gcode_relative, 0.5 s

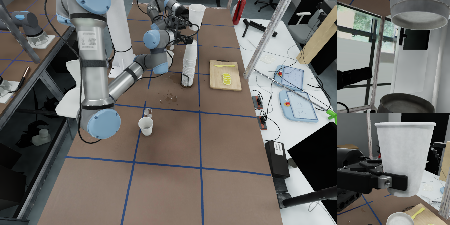R 451 -198 451, 54 76 -37, 81 -58 0, 87. L 502 -144 493, 56 -83 2, 82 55 -13, 70. Camera 409 -1123 1010, -3 57 -82, 100 7 2

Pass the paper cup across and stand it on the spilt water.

T1 G91 G1 X-7.9 Y-10.3 Z53.3 A0.0 B0.0 C0.0 S87.6
T2 G91 G1 X-0.2 Y-0.2 Z-0.3 A0.0 B0.0 C0.0 S69.2
